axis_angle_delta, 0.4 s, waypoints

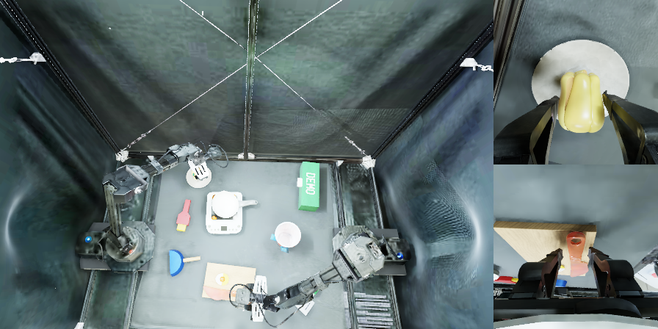R -175 -6 26, 11 57 -82, -99 10 -6, 35. L 330 216 37, 1 0 -100, -86 -51 -1, 44. Camera -206 16 1263, 43 -2 -90, 2 -100 3

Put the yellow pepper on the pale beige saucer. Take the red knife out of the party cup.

right position: -0.1 0.1 0.0; rotation: -0.10 0.45 0.89 0.1; gripper: 3.6
left position: 0.0 0.2 -0.6; rotation: 0.51 0.86 0.03 0.5; gripper: 0.0
